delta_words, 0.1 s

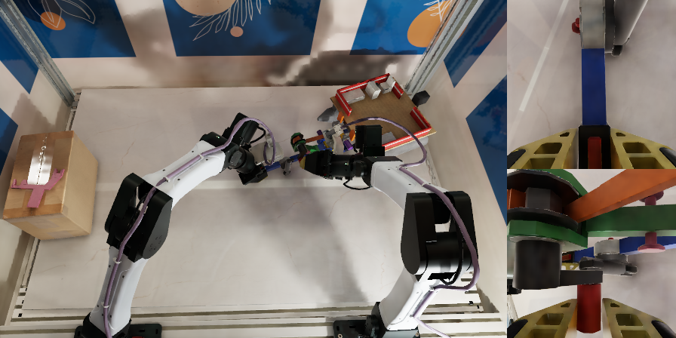R 141 812 454, -80 51 31, 59 78 24, 15. L 23 863 464, 47 86 20, 38 0 -92, 18. Camera 905, 0 88 48, 100 0 0

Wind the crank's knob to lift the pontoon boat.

R left 13 up 9 near 6 tipnear 1 ccw 1 close 3 L right 3 near 2 tipaway 0 close 11
